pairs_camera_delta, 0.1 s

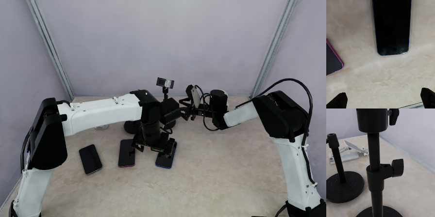R 76 -13 836, -90 -18 39, 41 -58 70, 66. L -33 163 656, 4 71 70, 96 16 -21, 91. Camera 661, 0 -77 -64

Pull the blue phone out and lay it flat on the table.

done
